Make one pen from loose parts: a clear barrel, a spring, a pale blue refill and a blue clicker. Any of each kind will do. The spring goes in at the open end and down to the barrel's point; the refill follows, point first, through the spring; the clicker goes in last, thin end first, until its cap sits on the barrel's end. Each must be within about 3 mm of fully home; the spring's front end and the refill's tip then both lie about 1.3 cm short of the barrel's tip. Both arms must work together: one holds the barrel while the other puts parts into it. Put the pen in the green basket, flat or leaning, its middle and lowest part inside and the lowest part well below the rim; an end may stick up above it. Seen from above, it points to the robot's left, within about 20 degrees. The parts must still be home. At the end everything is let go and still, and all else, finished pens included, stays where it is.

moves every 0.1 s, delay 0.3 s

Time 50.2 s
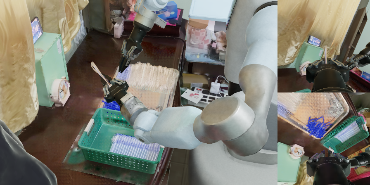C540 R481690512457582462548486414013e551589613 L465684496443499582576462552009e554630378

R509531504509495493500
R508533503510495493500
R508531502509495494500
R506531502509495494500
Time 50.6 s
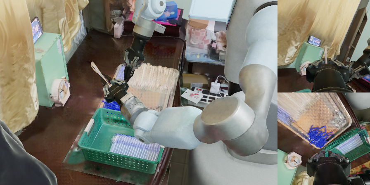C540 R485702513468590471554493416013e545591606 L465684496443499582576462552009e554630378

R506534502510495493500
R505532501509495493500
R501517501505498496500e491500479
R498513501e495500487
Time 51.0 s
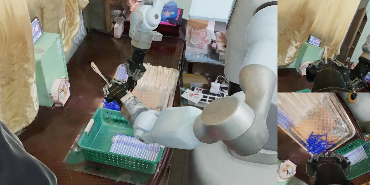C540 R489716513479596482560499420013e538594596 L465684496443499582576462552009e554630378

R499515501501499500500
R502517501
R502514500501500499500
R501511500
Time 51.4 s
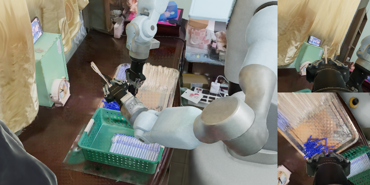C540 R490724513484598488563501422013e534596588 L465684496443499582576462552009e554630378

R500509500
R500508501501500500500
R500506500
R500506500
